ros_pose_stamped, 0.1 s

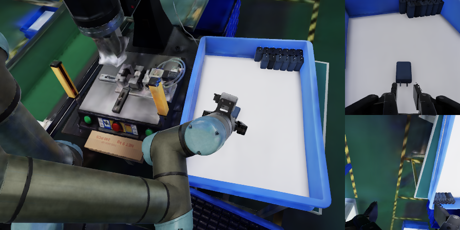R 375 -437 422, 49 0 -87, -3 100 -1, 87. L 435 8 88, 60 -13 -79, -20 -98 0, 28. Camera 76 -3 740, 44 26 -86, 28 -95 -14
right_pose: {position: {x: 0.3747, y: -0.4367, z: 0.4219}, orientation: {x: -0.014, y: 0.967, z: -0.003, w: 0.253}}
right_gripper: {position: 0.0873}
left_pose: {position: {x: 0.4355, y: 0.0077, z: 0.0877}, orientation: {x: 0.941, y: -0.097, z: 0.322, w: 0.034}}
left_gripper: {position: 0.0284}

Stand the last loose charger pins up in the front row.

left_pose: {position: {x: 0.4407, y: 0.0081, z: 0.0769}, orientation: {x: 0.941, y: -0.097, z: 0.322, w: 0.033}}
left_gripper: {position: 0.0281}
